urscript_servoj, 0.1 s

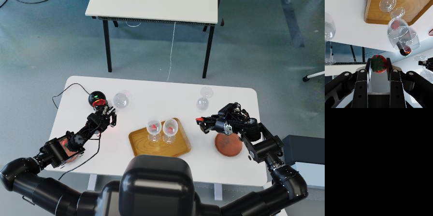R joints 63 -56 22 87 -96 37 26, 434 -186 266, 40 63 -67, -70 68 22, 30. L joints -38 60 -24 -105 127 -5 14, 469 233 250, 85 -37 -38, -51 -74 -43, 10. Camera -41 -29 1293, 45 3 -89, 10 -100 2
servoj([1.0948, -0.9784, 0.3867, 1.5148, -1.6819, 0.6408, 0.4523]) # right
rq_move(167) # right
servoj([-0.6710, 1.0395, -0.4218, -1.8364, 2.2157, -0.0897, 0.2516]) # left
rq_move(227) # left

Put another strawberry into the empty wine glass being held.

servoj([1.1545, -0.9391, 0.4022, 1.4882, -1.6747, 0.6822, 0.5117]) # right
rq_move(195) # right
servoj([-0.8094, 0.9846, -0.4097, -1.8577, 2.2398, -0.2990, 0.1759]) # left
rq_move(255) # left
